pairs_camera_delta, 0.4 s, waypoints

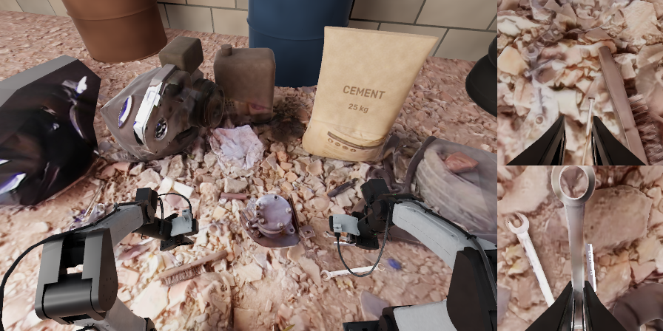R 318 233 775, -18 57 80, 13 -79 59, 10. L -191 236 804, 59 42 68, 14 78 -61, 27. Camera 850, -2 -64 -77

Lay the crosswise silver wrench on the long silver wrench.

R: position x=+19 y=+49 z=+43 rotation rx=-4.8 ry=+3.0 rz=-13.1 grip=-10 | L: position x=-18 y=+24 z=+9 rotation rx=-2.3 ry=+3.8 rz=+9.0 grip=-1
